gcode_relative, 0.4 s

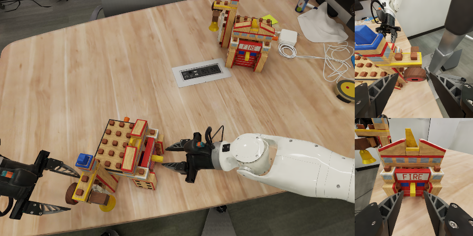R 410 -80 102, 36 79 -50, 91 -42 0, 42. L 353 182 185, -25 -67 -70, -91 41 -6, 71. Camera 171 -46 744, 50 -12 -86, -24 -97 0

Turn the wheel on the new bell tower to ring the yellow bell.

T1 G91 G1 X0.0 Y0.0 Z0.0 A0.0 B0.0 C0.0 S42.5
T2 G91 G1 X-1.5 Y-2.1 Z-2.2 A0.2 B-0.2 C0.1 S29.8
